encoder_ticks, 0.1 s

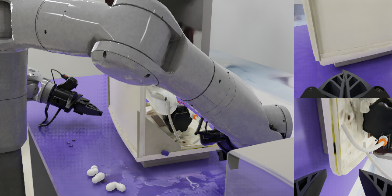R joints -3 -31 -37 -65 -45 -49 -37, 494 -239 74, 24 82 -51, 11 50 86, 43. L joints 134 -97 -112 -126 5 5 -54, 302 170 40, 80 -50 -34, -52 -85 1, 0. Camera -54 -954 468, 41 86 -31, 90 -43 1
2013,1690,1632,1309,1530,1489,1630,43,3568,942,772,611,2105,2106,1434,0

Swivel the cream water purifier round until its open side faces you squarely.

1982,1659,1634,1353,1479,1495,1550,44,3570,920,786,621,2122,2094,1463,0
